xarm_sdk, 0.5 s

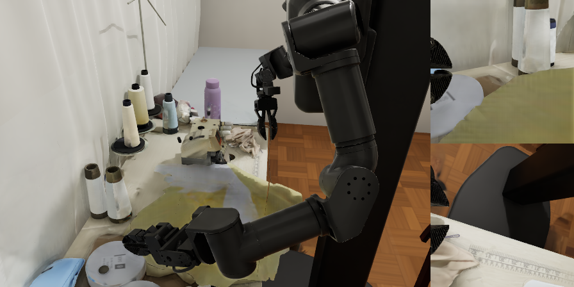R 85 -321 52, -15 42 -89, 95 32 0, 22. L 421 347 99, 81 -36 -45, -41 20 -89, 6. Camera 107 989 799, 12 -85 -51, -99 -15 0
right.set_servo_cartesian([84.7, -321.1, 52.5, -179.8, -26.6, 108.7])
right.set_gripper_position(175)
left.set_servo_cartesian([420.9, 347.3, 98.7, -117.0, 0.6, -114.5])
left.set_gripper_position(50)

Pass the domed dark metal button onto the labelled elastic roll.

right.set_servo_cartesian([81.3, -322.1, 41.1, -179.0, -26.2, 108.5])
left.set_servo_cartesian([438.5, 341.4, 58.0, -114.2, 0.0, -114.0])
left.set_gripper_position(0)
